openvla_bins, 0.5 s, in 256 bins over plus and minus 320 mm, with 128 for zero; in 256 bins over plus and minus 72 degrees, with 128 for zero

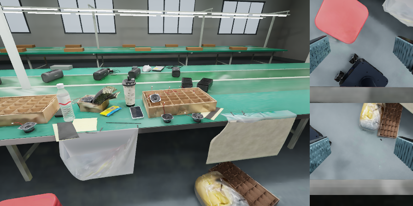R 495 163 356, -3 73 69, 78 -41 46, 84. L -496 159 355, -2 74 67, 76 -43 49, 84. Base. Camera 495, 1 -90 -43

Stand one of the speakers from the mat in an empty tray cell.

128 128 128 128 128 128 255 128 128 128 128 128 128 255 138 129 126
